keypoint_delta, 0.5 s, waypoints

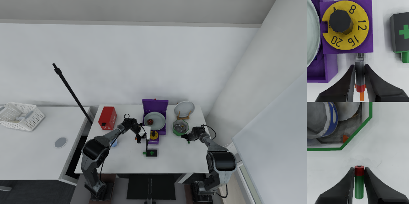R 285 882 410, 0 97 24, 100 1 -4, 14. L -56 855 413, 32 95 7, -5 9 -99, 13. Camera 934, 1 75 66, 100 -2 0

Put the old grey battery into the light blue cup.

R499500499508501502494500502 L499493499502499511501500497
